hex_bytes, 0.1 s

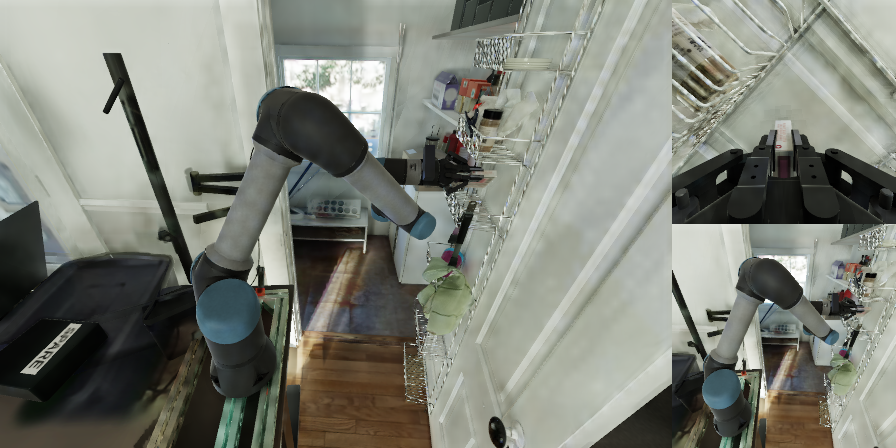R 398 284 713, 99 -3 -12, -6 72 -69, 13. Camera 650, 1 54 84, 100 -2 0

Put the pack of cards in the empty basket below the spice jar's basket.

7D680980A7C77BE7ADFFF
